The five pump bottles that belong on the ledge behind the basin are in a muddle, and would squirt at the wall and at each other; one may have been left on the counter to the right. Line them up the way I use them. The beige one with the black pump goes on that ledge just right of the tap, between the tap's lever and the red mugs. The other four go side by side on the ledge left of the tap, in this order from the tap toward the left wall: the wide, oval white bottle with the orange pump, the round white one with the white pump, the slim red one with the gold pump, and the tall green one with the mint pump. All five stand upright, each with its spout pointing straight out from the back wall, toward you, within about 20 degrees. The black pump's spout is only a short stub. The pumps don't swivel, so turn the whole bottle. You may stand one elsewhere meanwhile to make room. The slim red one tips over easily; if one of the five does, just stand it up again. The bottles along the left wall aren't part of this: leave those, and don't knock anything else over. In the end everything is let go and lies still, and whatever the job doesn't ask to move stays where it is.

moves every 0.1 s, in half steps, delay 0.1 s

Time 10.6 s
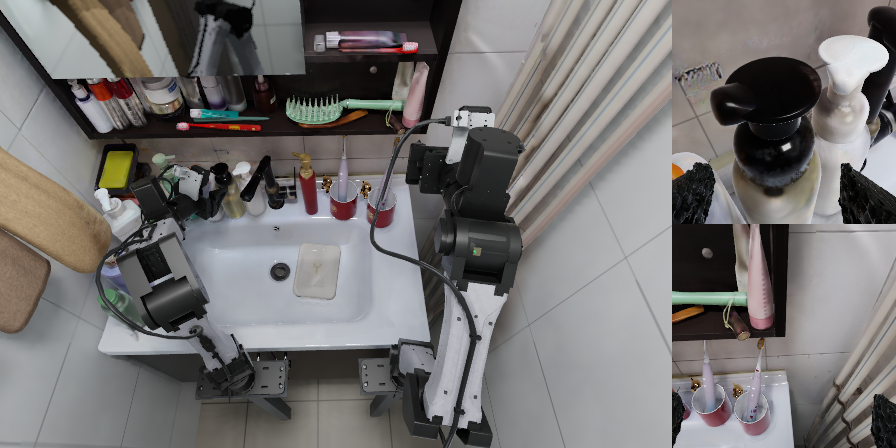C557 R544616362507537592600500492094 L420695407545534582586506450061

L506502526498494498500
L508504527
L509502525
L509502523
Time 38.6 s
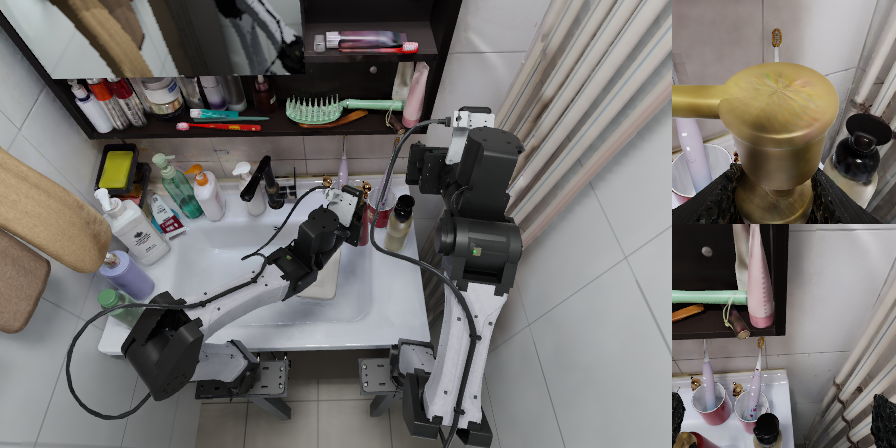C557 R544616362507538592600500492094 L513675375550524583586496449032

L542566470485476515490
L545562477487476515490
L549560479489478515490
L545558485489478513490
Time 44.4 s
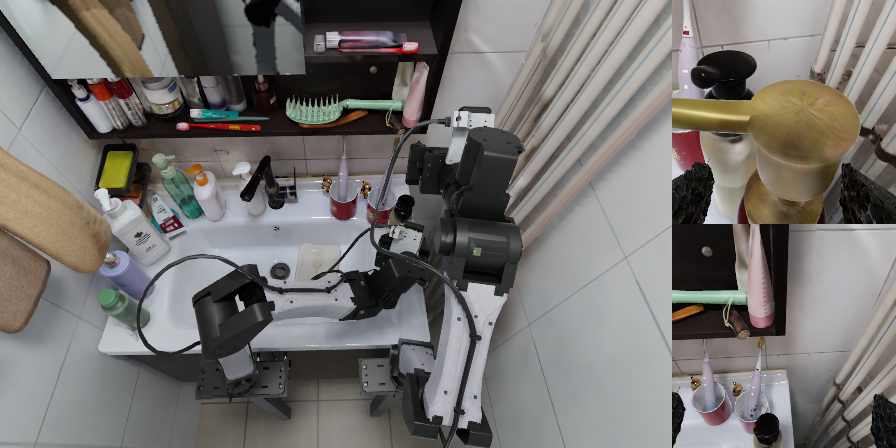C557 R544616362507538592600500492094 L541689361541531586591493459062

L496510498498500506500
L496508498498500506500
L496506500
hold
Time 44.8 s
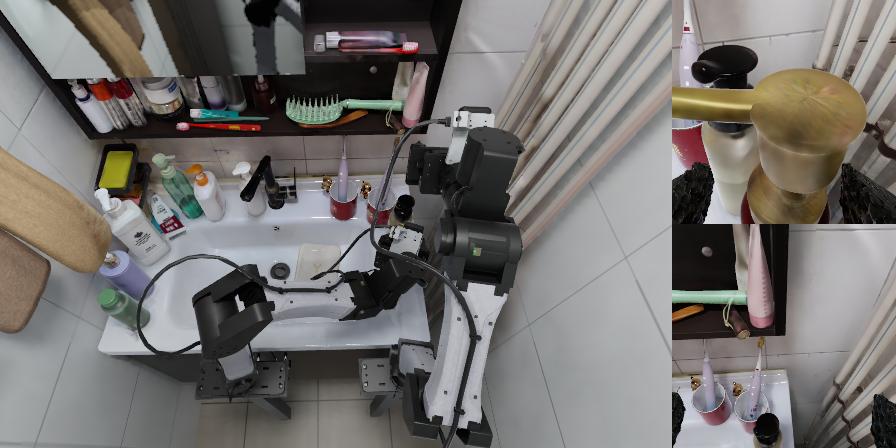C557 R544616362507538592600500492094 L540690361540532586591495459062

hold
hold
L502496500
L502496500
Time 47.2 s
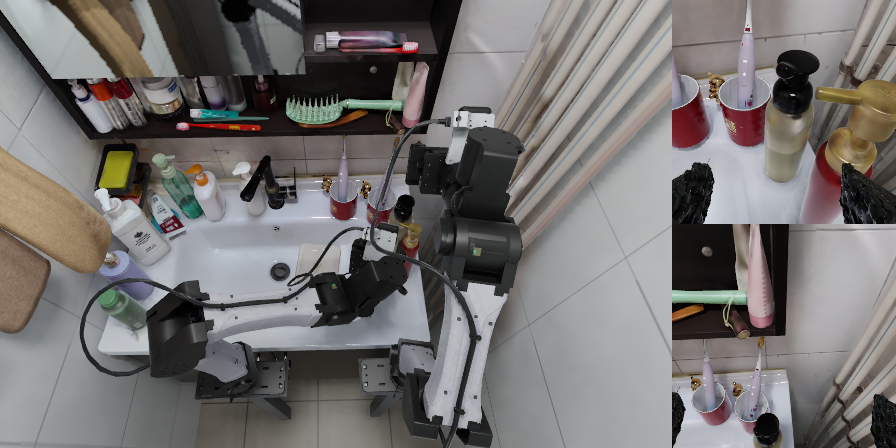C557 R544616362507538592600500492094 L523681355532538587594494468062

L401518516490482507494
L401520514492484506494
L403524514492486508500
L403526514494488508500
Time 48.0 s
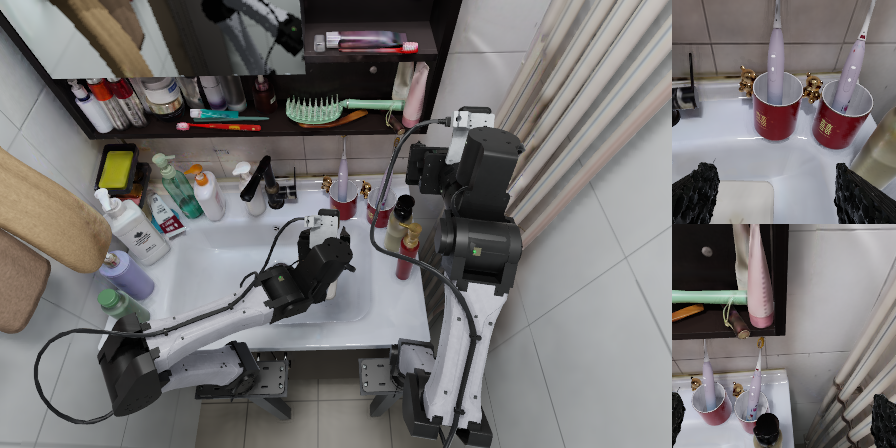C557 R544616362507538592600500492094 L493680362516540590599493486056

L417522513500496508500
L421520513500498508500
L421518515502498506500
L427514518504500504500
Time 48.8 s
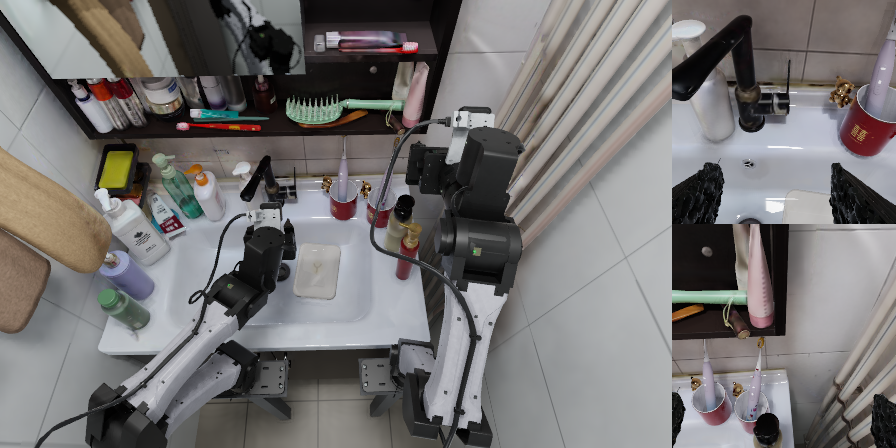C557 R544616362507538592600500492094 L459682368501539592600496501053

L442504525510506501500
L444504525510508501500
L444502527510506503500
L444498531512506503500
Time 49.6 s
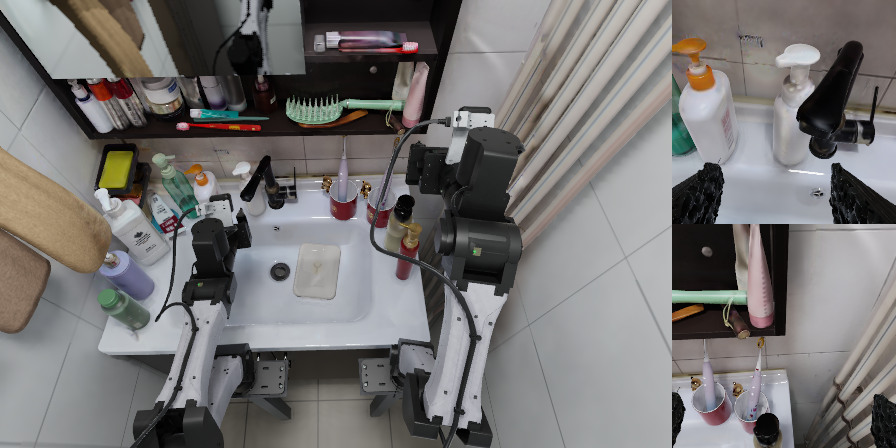C557 R544616362507538592600500492094 L432684376490536593599496512053

L449508549512502503500
L449500555514500505500
L455496553516500505500
L454492561516498505500
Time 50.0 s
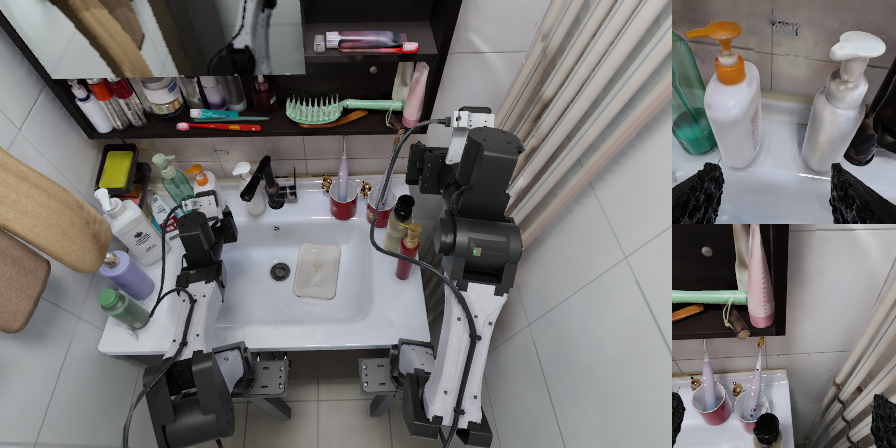C557 R544616362507538592600500492094 L422692382486540591598495517053

L454482569520494507500
L456478573520492507500
L467470552520494507500
L467468544518494507500
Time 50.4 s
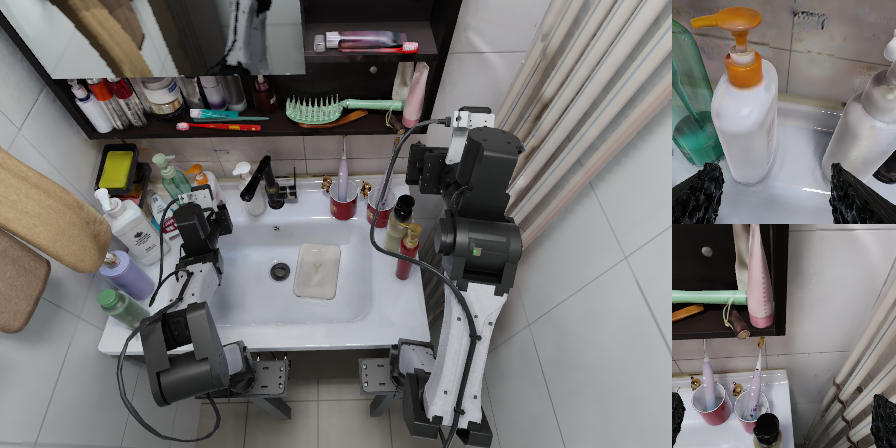C557 R544616362507538592600500492094 L418696390485540591598495519053

L465470542518492507500
L463480544514490507500
L468486538512490505500
L472482530512492505500
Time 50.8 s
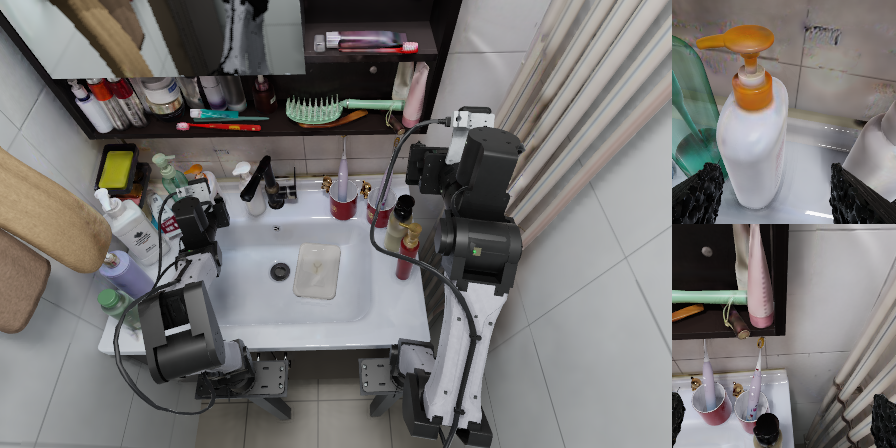C557 R544616362507538592600500492094 L414697395482537591598496521053

L474478527512492505500
L474478525512492505500
L474482525510492503500
L476486527510492503500
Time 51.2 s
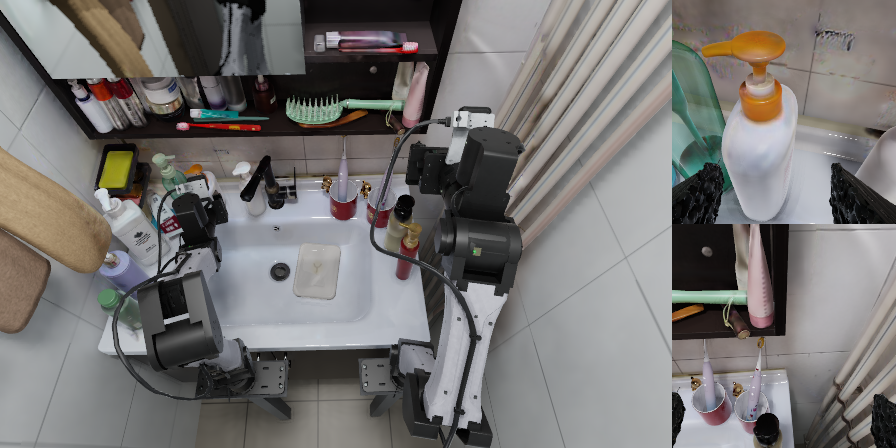C557 R544616362507538592600500492094 L412697398479537591597497523053

L476486525510492503500
L479486521510494503500
L483482517510496503500
L485480515512496503500
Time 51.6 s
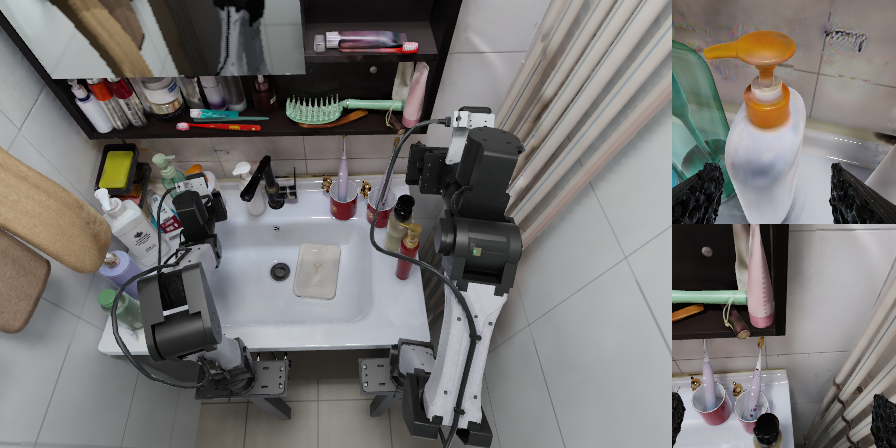C557 R544616362507538592600500492094 L411698400478537590597498525053

L485480513510496503500
L485482511510496503500
L485482511510496501500
L487482511510496501500
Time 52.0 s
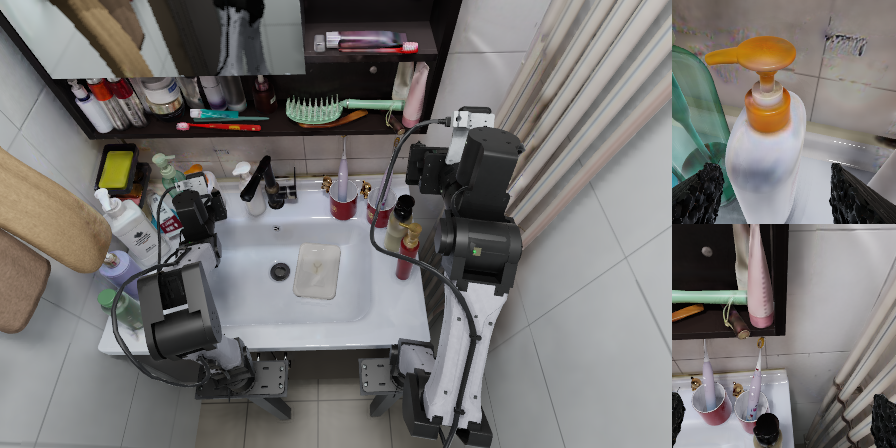C557 R544616362507538592600500492094 L411697400477536590597498525053

L487484509508496500500
L494488506506498500500
L496494502
hold
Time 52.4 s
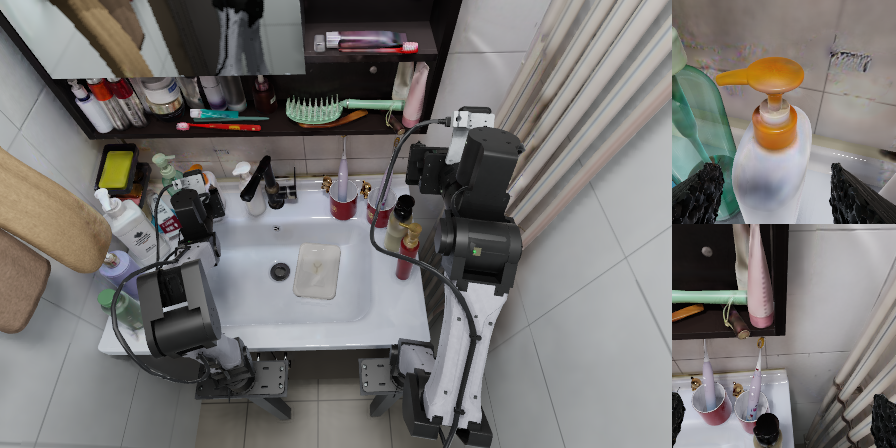C557 R544616362507538592600500492094 L409695401476532591596498526053

hold
L500504498
L502504498
L502504498
L502504498
L502504498
L502504498
L502504498
L502504500
L497510512498500500494
L492514526498500500494
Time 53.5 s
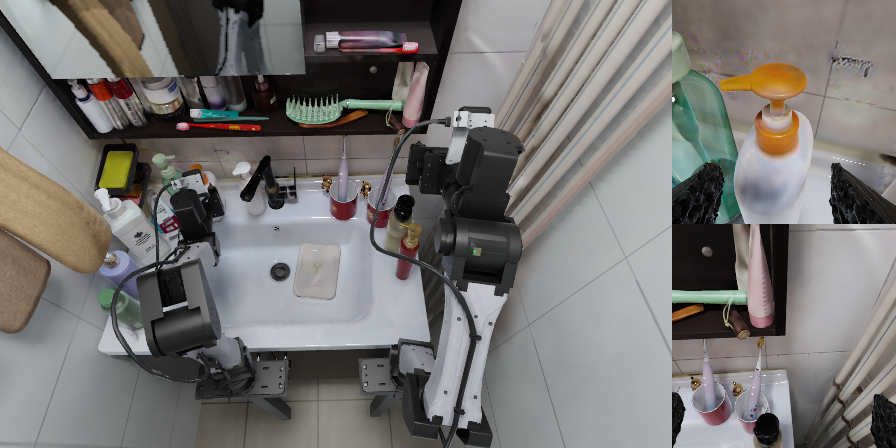C557 R544616362507538592600500492094 L409695402475532592596497527052

L488516537
L488506541
L488498541
L488492539506500502500
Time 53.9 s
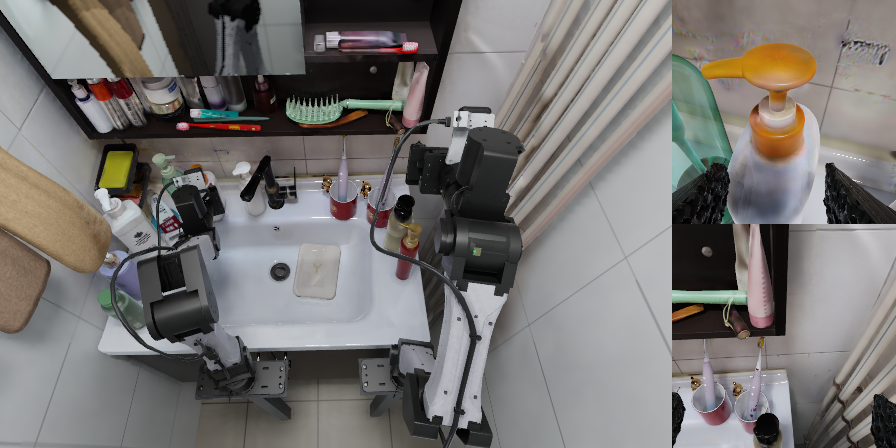C557 R544616362507538592600500492094 L407700406476535590596497527048

L492492530506500502500
L492492526506500502500
L495492522
L495492524
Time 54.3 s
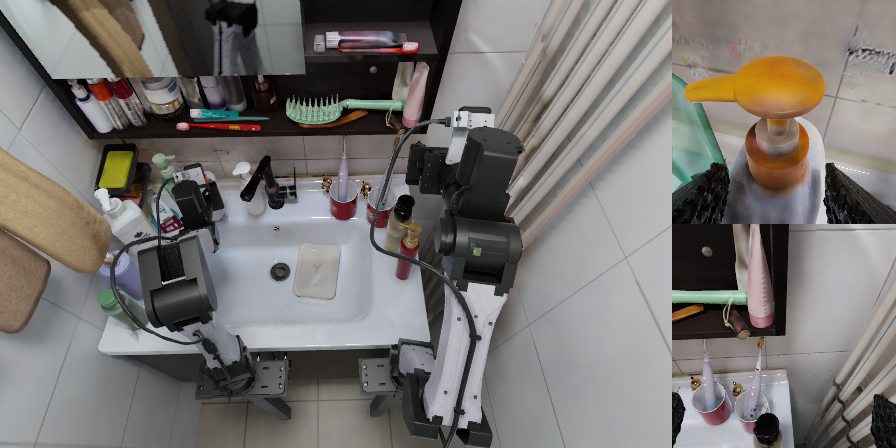C557 R544616362507538592600500492094 L406701410476535591596497527048

L495494522
L495494522
L495494522
L495494520
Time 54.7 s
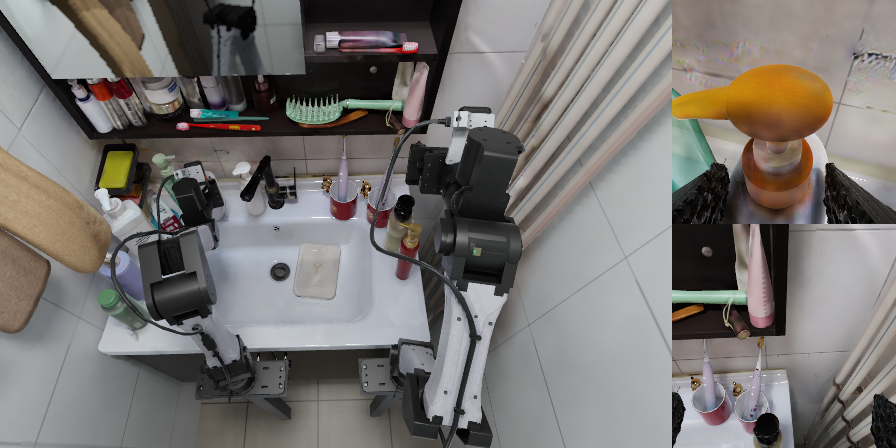C557 R544616362507538592600500492094 L405702413476535591596497527048

L497492516
L497490512
L500490508
L500490508
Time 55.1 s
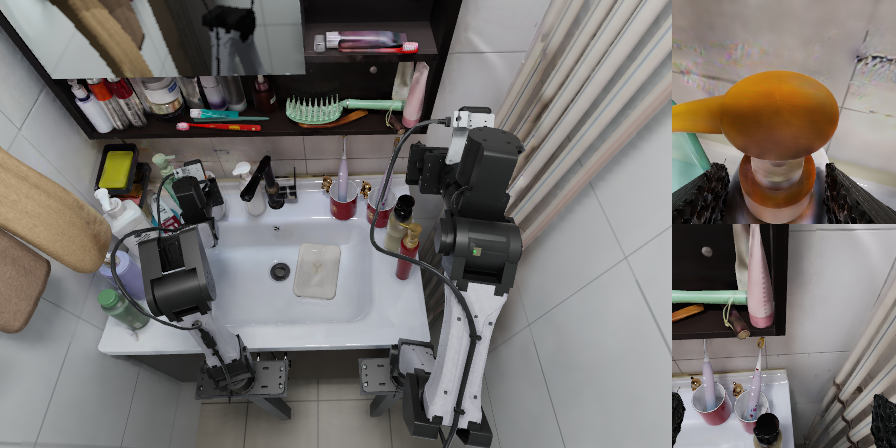C557 R544616362507538592600500492094 L405702414476535591596497527048

L500492506
L500492506
L500492506
L500494506
L500496504
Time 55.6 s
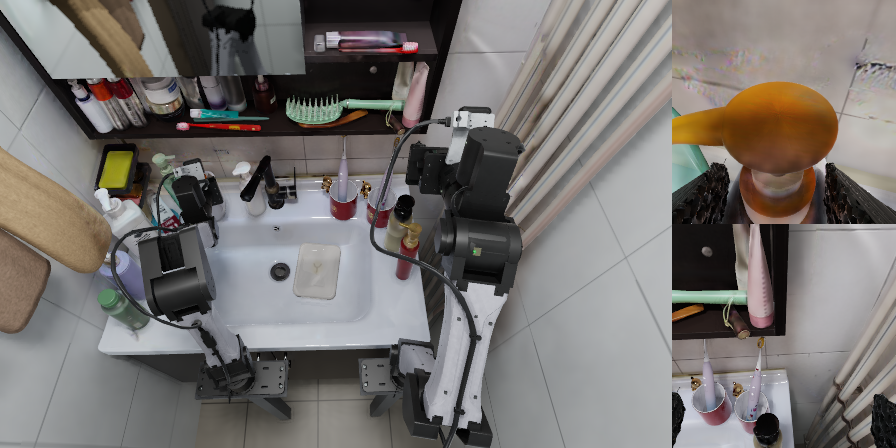C557 R544616362507538592600500492094 L405701415475533591596497527048

hold
hold
hold
L502502500500500500472
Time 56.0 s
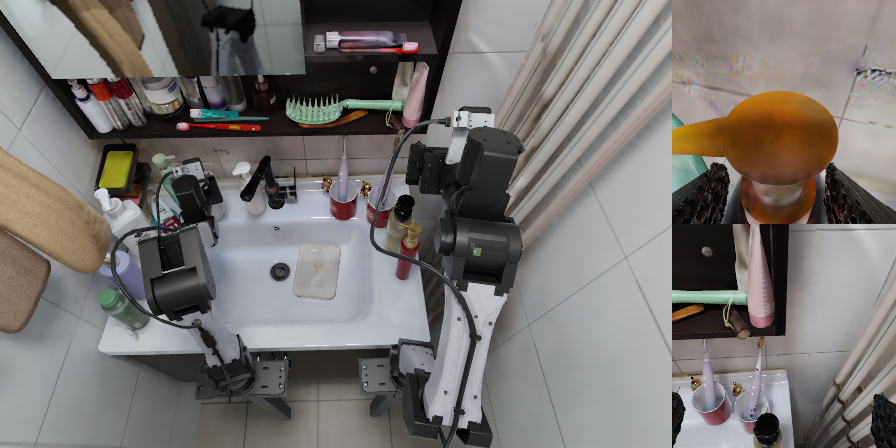C557 R544616362507538592600500492094 L405700415475532591596497527048

L502502498500500500472
L500502498500500500486
L500502498498500500490
L500502498498500500491
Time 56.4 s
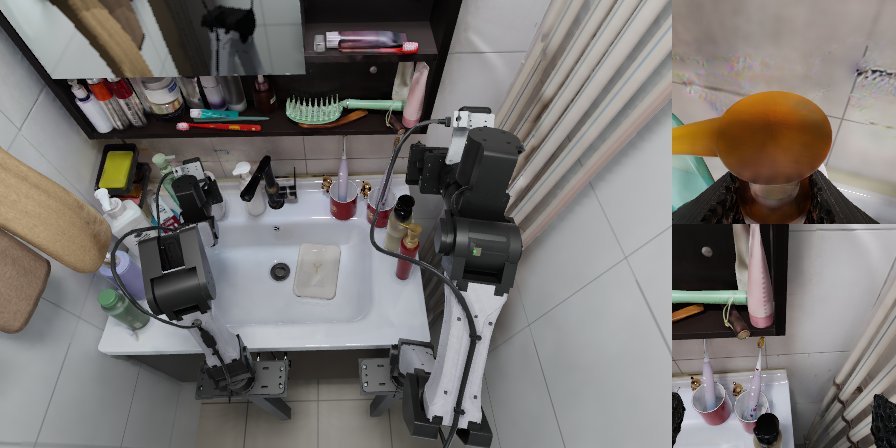C557 R544616362507538592600500492094 L404700415475532591596497527030

L502502498498502500491
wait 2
L502494500
L502486500500502500490
L502476500
L502468500
L502468498
L504468498
L504468496
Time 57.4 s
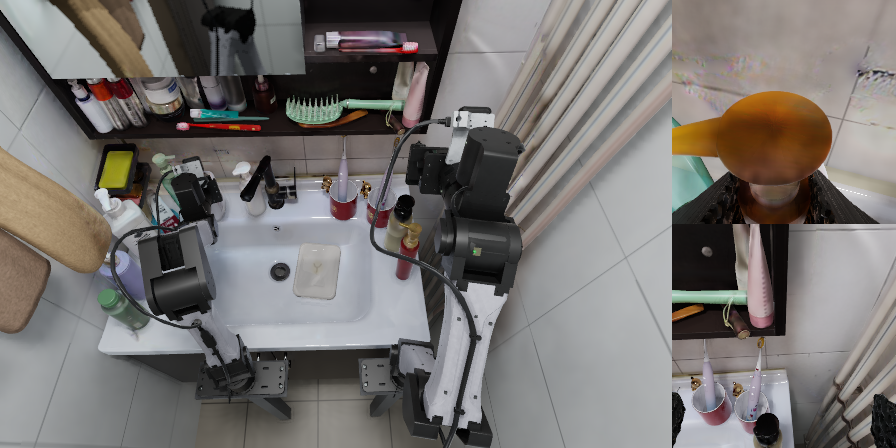C557 R544616362507538592600500492094 L404700416475534591596497527030

L504468496
L504468496
L502468496
L502470498
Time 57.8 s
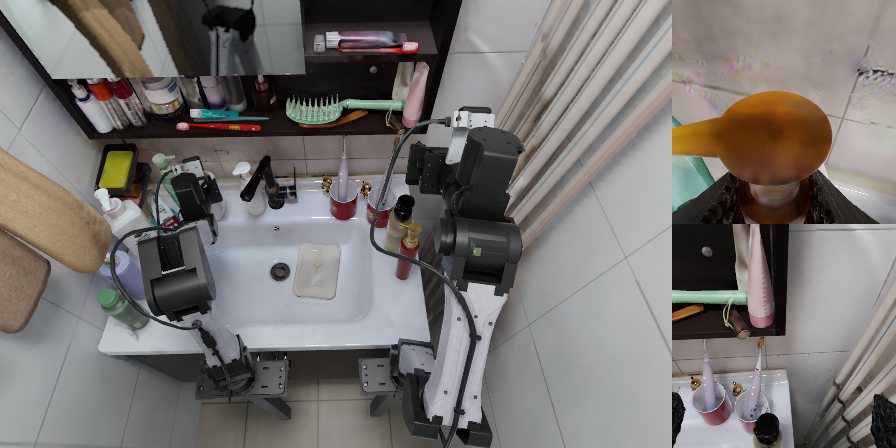C557 R544616362507538592600500492094 L404700415475535590596497527029

L502470500506500502490
L500470504508500502490
L498472506510500503490
L498472506510500503490
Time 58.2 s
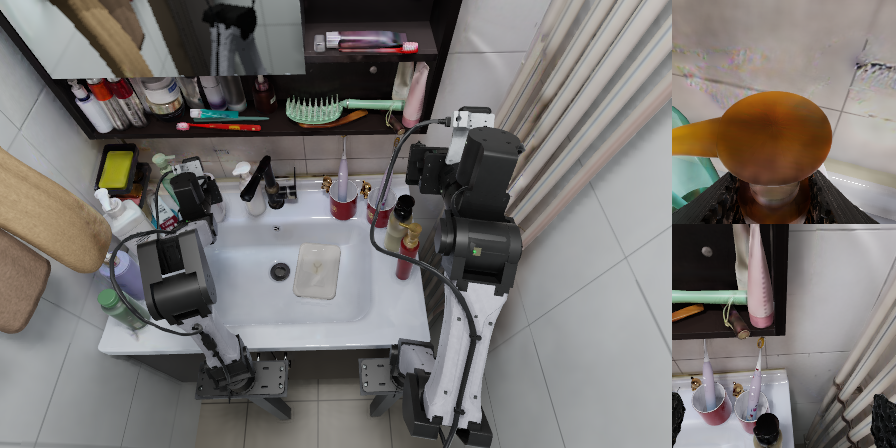C557 R544616362507538592600500492094 L405700414476537590596497527029

L498472508510500503490
L500472508510500503490
L498474508510500503490
L498474506510500503490
L498478506510500503490
L500480506508500502490
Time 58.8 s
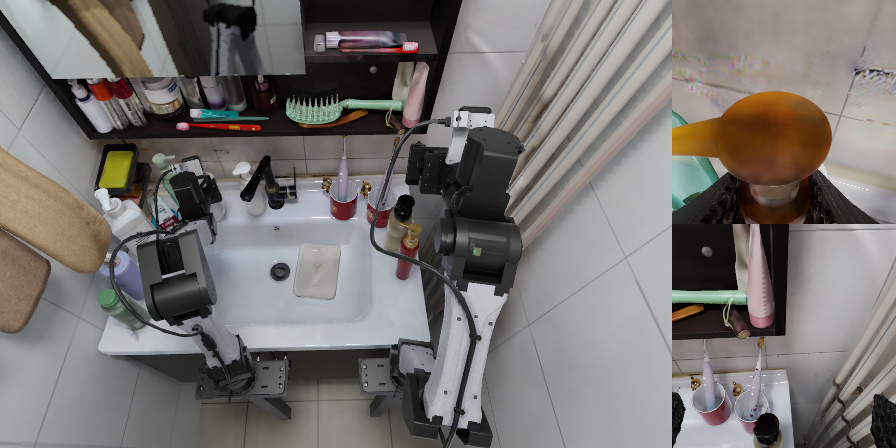C557 R544616362507538592600500492094 L405699414475536590596497527029

L500486504506500502490
L500492502
L498496502
hold
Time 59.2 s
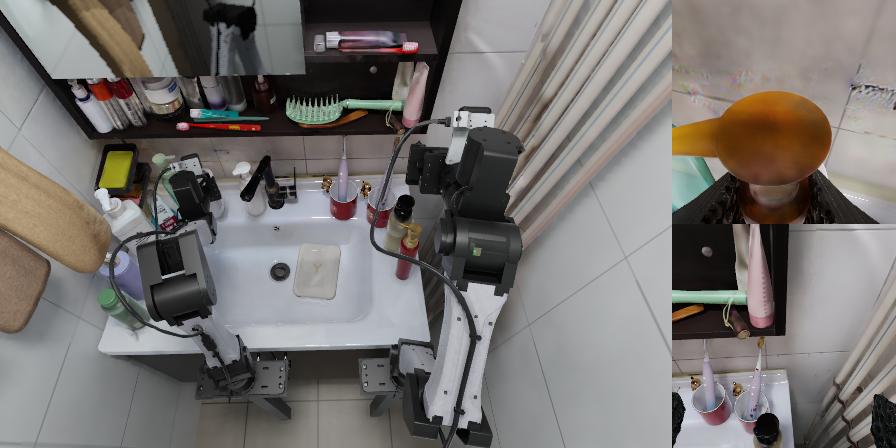C557 R544616362507538592600500492094 L404697415475533591596497527029

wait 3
L511500485500504500490
L522498467498510500490
L537496444498516500490
L551508423494522500490
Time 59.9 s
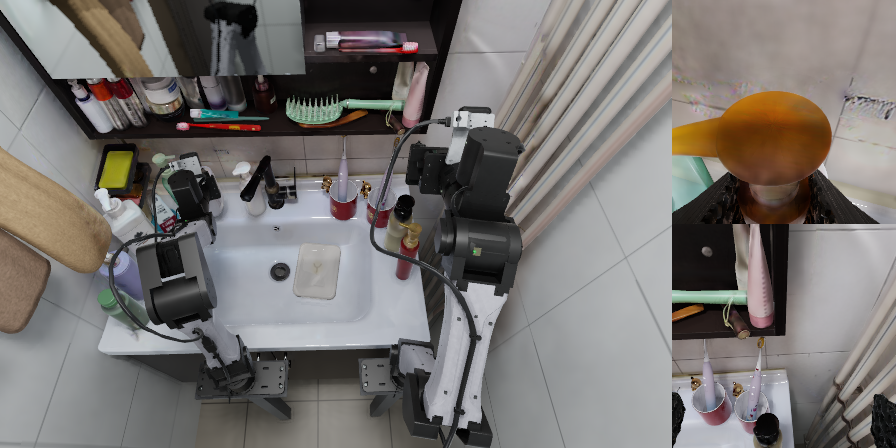C557 R544616362507538592600500492094 L406693414476530592597497526029

L557528413490526497490
L557540413486528497490
L553550421484526497490
L557556419480526497490
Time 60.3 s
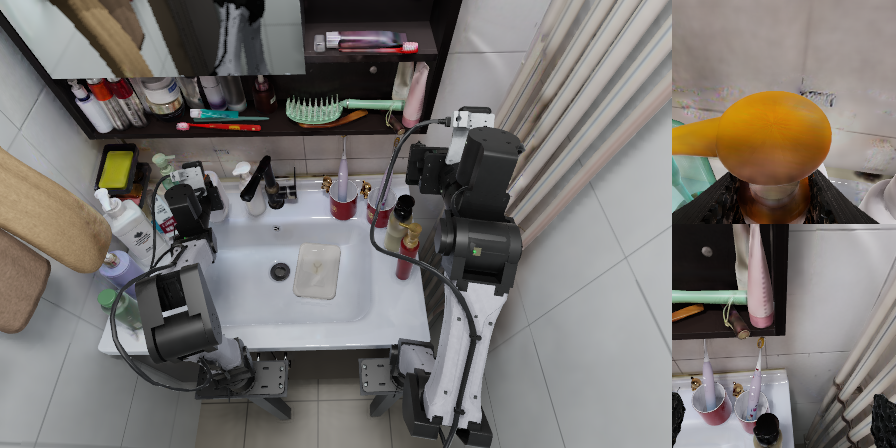C557 R544616362507538592600500492094 L413687403486525596599498515029

L561564417478528497490
L561570415476528495490
L565574416476530495490
L569578418476530495490
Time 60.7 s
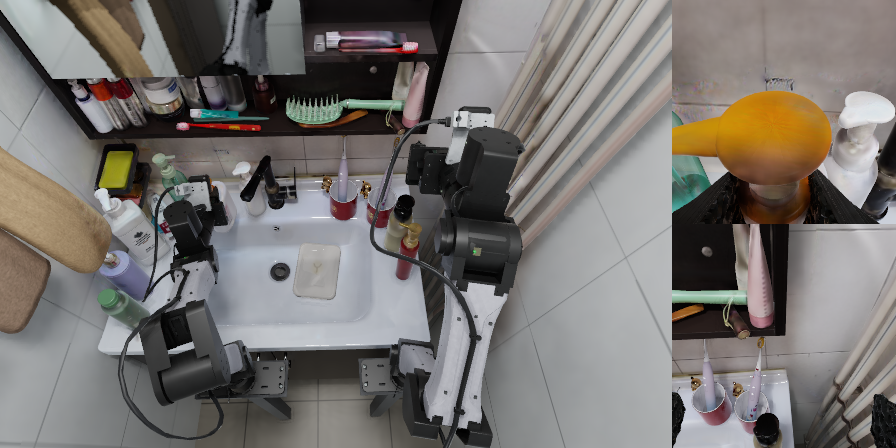C557 R544616362507538592600500492094 L422684391498523597600500503030

L569580422474528494490
L574578428474530494490
L582578433472530494490
L584580437472530494490
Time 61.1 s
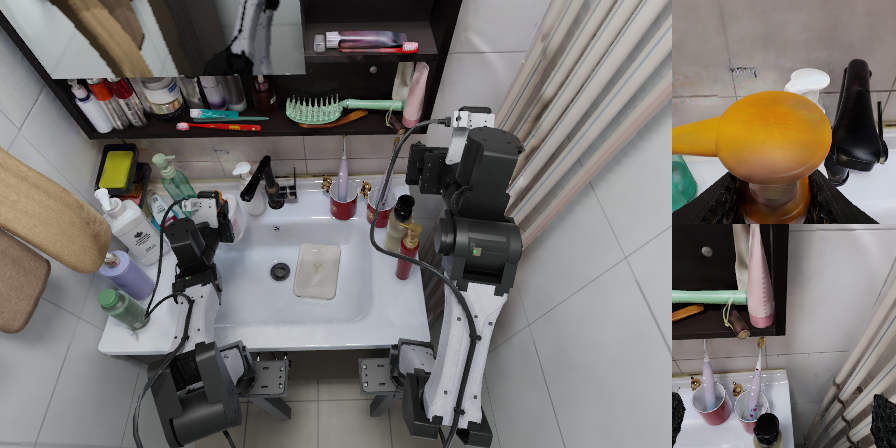C557 R544616362507538592600500492094 L430684381507522597600502492030

L594582439472532494490
L596584442470532494490
L591584445470530494490
L591584447470530494490
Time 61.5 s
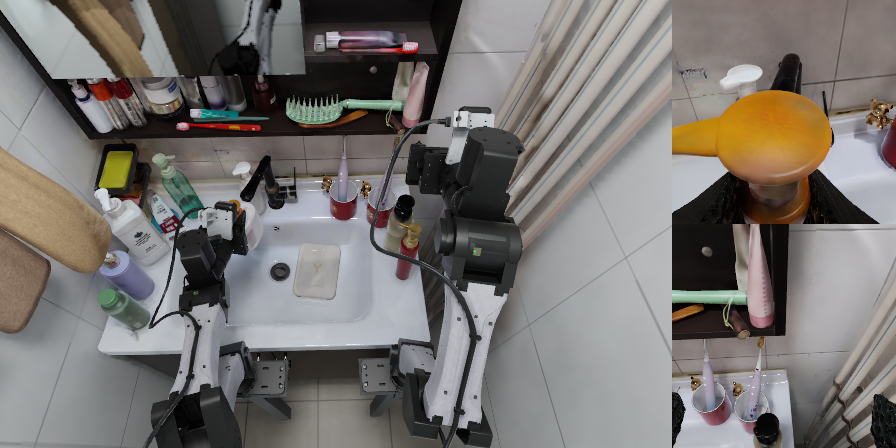C557 R544616362507538592600500492094 L442683375520522596598503479030

L591584449470528496490
L587584451468526498490
L581582455468522498490
L575582456470518500490
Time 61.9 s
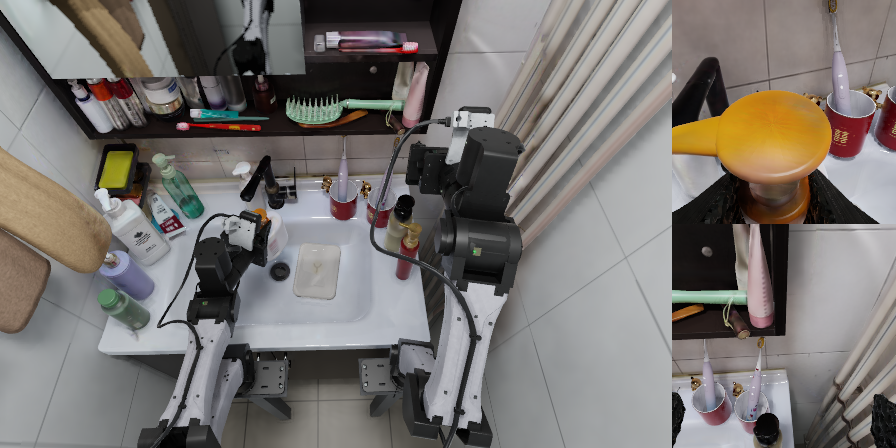C557 R544616362507538592600500492094 L460682368539521590591503460030

L569582460470514500490
L570582462470514502490
L568580466470514502490
L564578468472512504490
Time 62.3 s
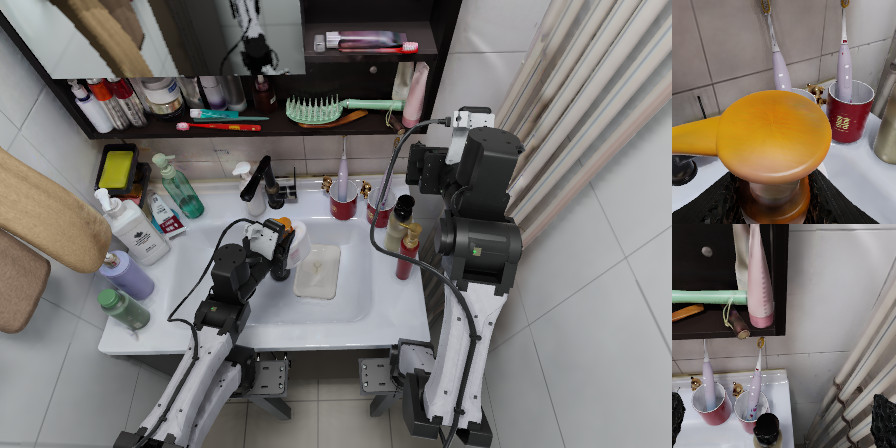C557 R544616362507538592600500492094 L475682362551522583585503447030

L564576470474512506490
L566574472473512508490
L564572474475512509490
L566562476479514509490
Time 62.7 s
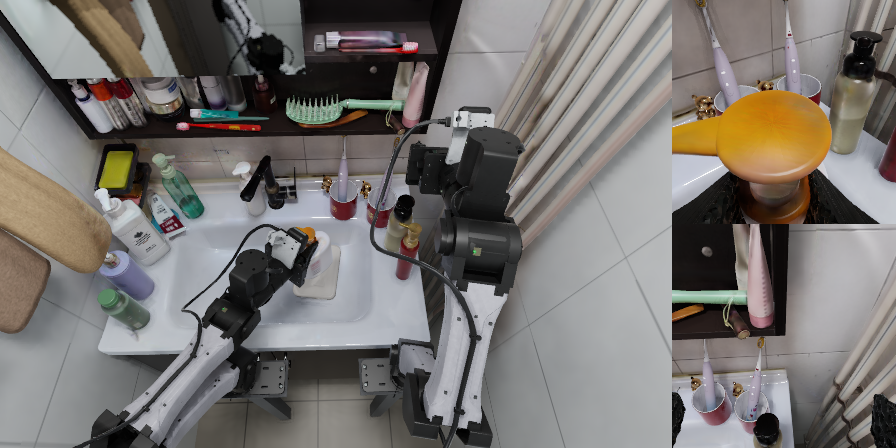C557 R544616362507538592600500492094 L487685356560525576578501438030

L567548478486514507490
L569536482490514505490
L575528482492516504490
L579516483494518502490
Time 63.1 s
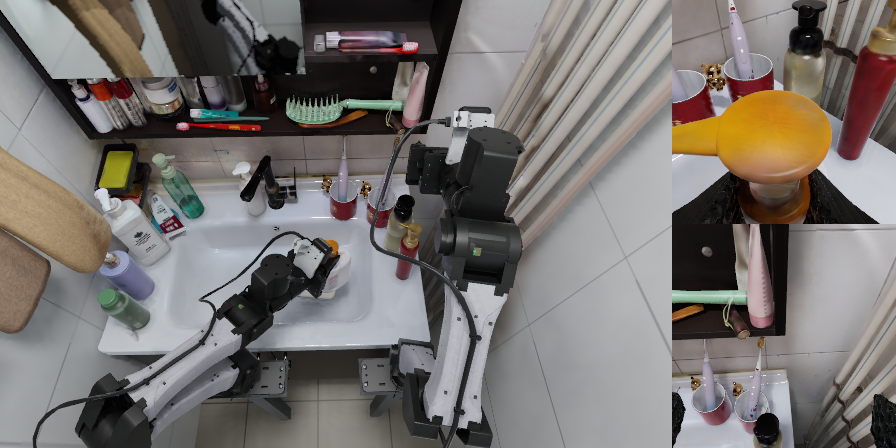C557 R544616362507538592600500492094 L499690351568532566570500428030

L579508485496518500490
L581504483498520498490
L583508483498520498490
L581512481496520500490
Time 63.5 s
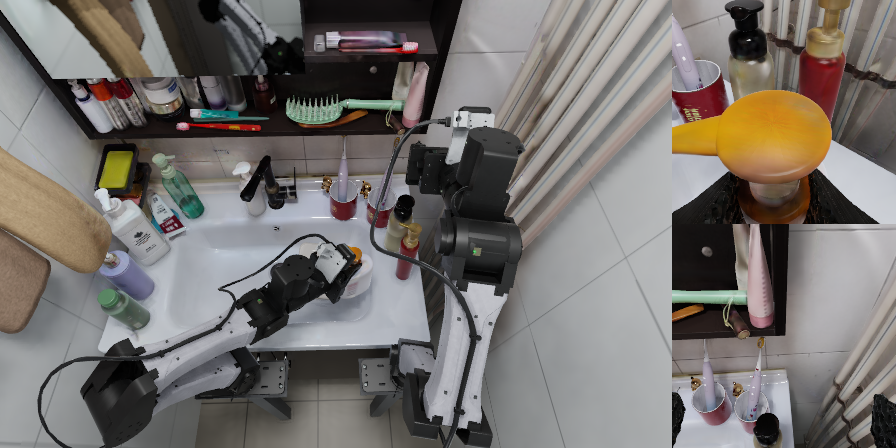C557 R544616362507538592600500492094 L512691347576532557560500420030

L586516477496522500490
L588516475498524500490
L573518478498520500490
L570520476498520502490
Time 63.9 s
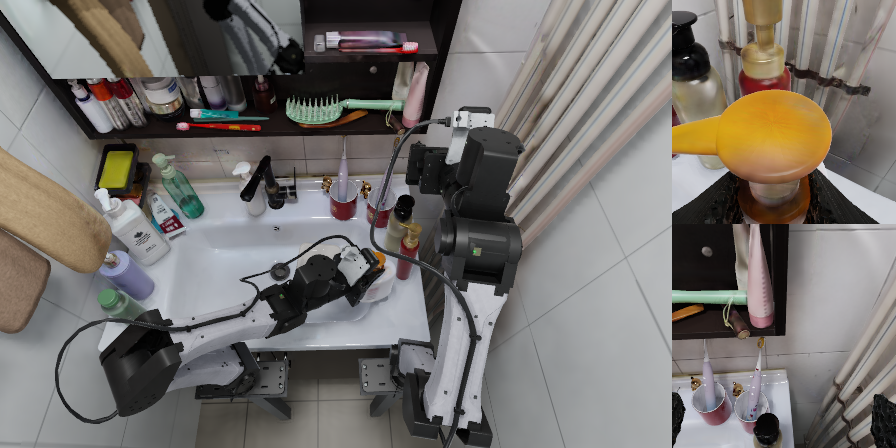C557 R544616362507538592600500492094 L524691343582532548550500414030

L572520472498520502490
L555522477498516502490
L549524477498516502490
L545528479498514504490
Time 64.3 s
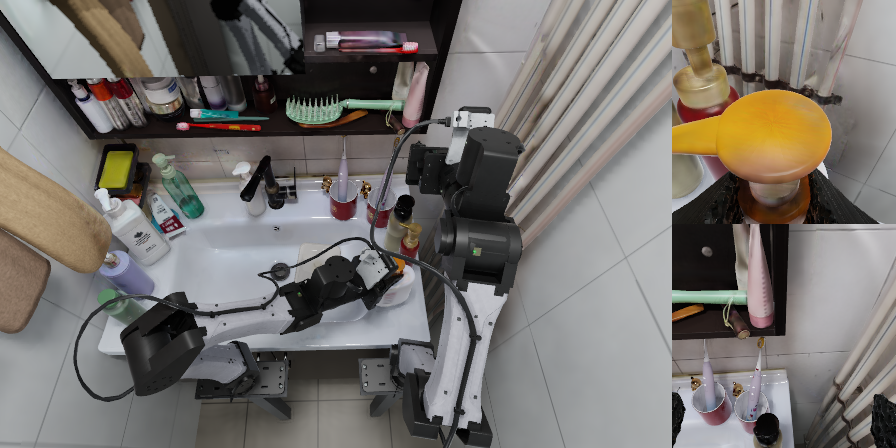C557 R544616362507538592600500492094 L534691340586530541543499410030

L547530479496514506490
L547532477496514506490
L537532480498512506490
L533532482498512506490
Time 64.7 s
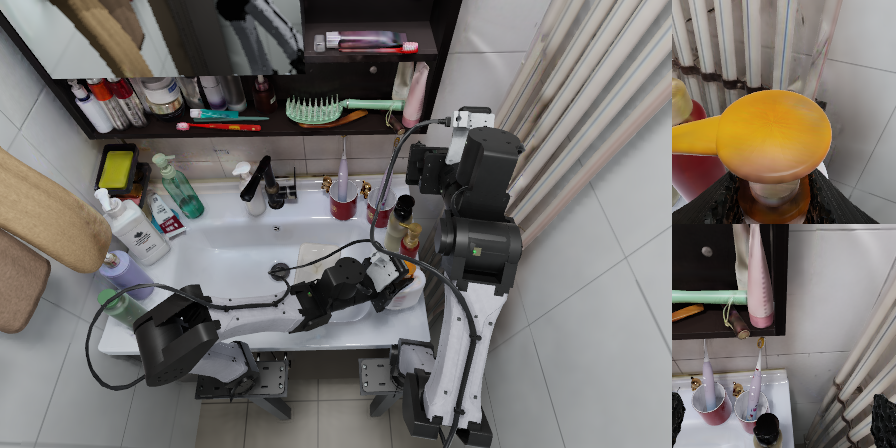C557 R544616362507538592600500492094 L540691338588529537539499408029

L523536485498510506490
L517540489498508508490
L513544491498506508490
L511548491498506508490
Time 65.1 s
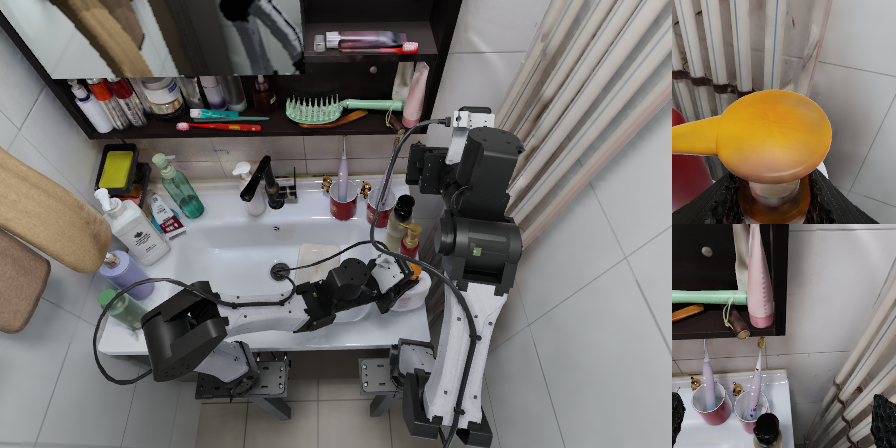C557 R544616362507538592600500492094 L542691337589528535537499407029

L509550488498506508490
L507554488495506510490
L505556486495506510490
L503562486495506512490
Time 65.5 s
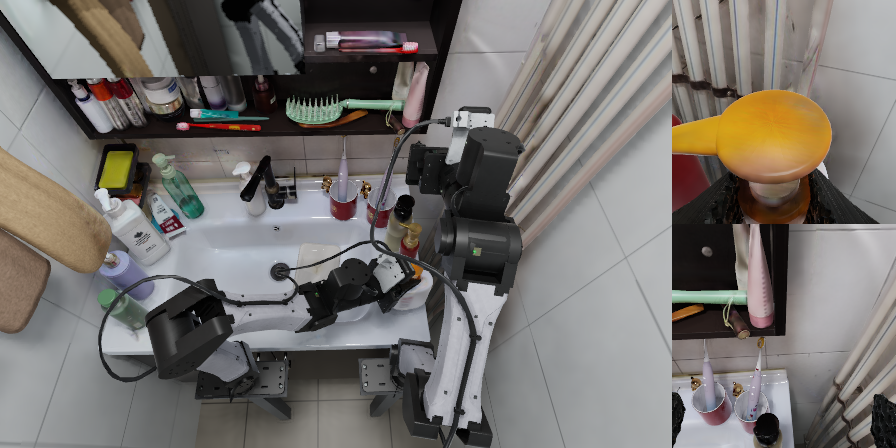C557 R544616362507538592600500492094 L543691338590527535537499407029

L501560486495506512490
L499560486495506514490
L499560484495506514490
L497562484493504514490
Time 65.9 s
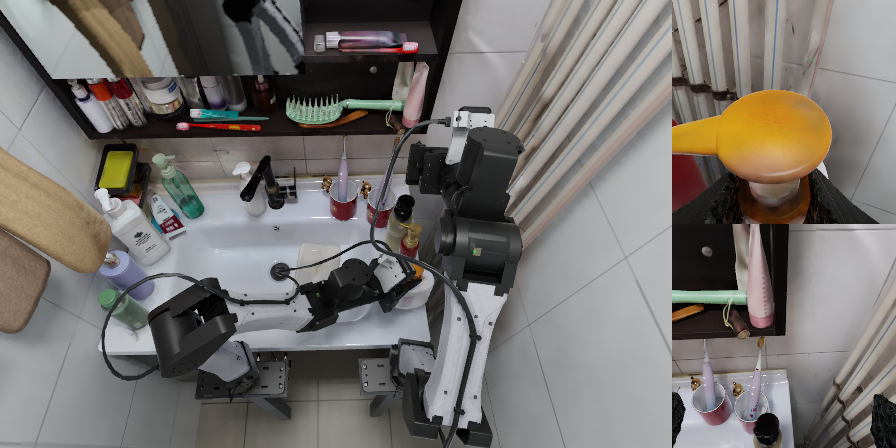C557 R544616362507538592600500492094 L544691338590526535537499407029

L497562484493504514490
L497562486493504514490
L495560488493504514490
L494544492495502512490
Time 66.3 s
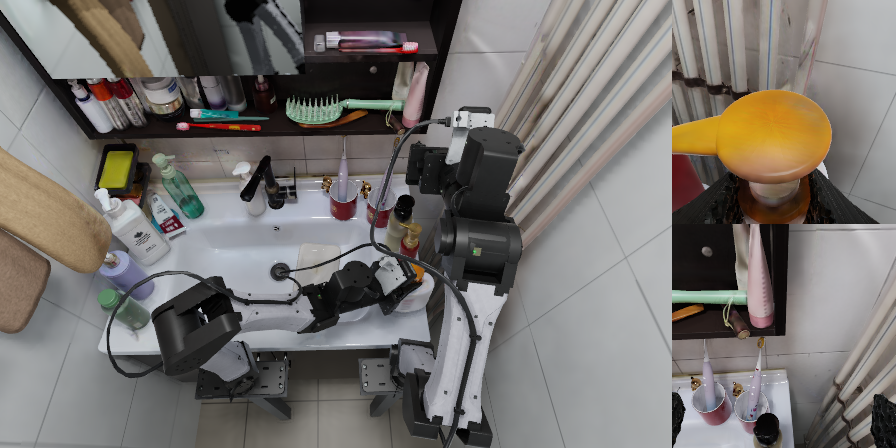C557 R544616362507538592600500492094 L544695337590528534536499407029

L496520494498502506490
L500502496
L498500498
L498502500
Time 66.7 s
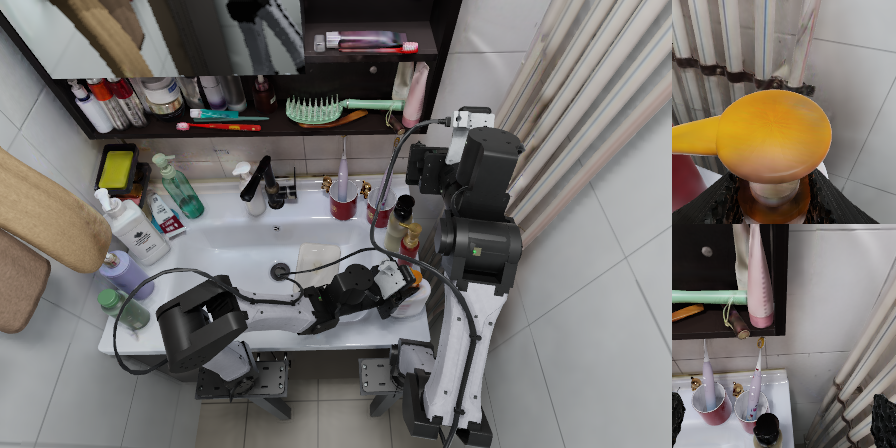C557 R544616362507538592600500492094 L543699336589532533535499406029

hold
L498500500500500502531
L498502500500500502531
L498504500500500502519
L496512500498500506500
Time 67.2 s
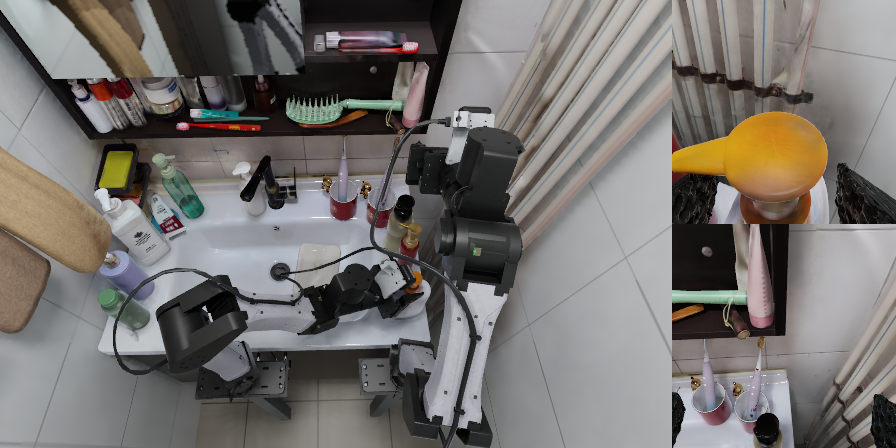C557 R544616362507538592600500492094 L544697336590529533534499406059

L494516500498500506500
L494516500496500508500
L494516500496500508500
L494516500496498506500
L496514500498498506500
